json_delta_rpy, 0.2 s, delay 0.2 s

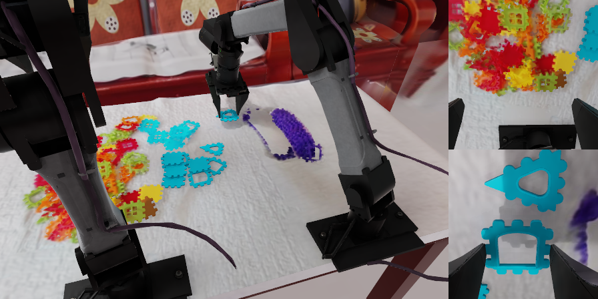R 429 -74 44, 24 0 -97, -3 -100 -1, 52. L 270 274 302, 46 -1 -89, -1 -100 1, 87. Camera -278 136 529, 73 -21 -65, -27 -96 0

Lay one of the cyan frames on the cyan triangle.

{"right": {"position": {"x": 4.9, "y": -1.9, "z": -4.7}, "rotation": {"roll": -0.2, "pitch": 0.1, "yaw": 0.0}, "grip": 0.12}}
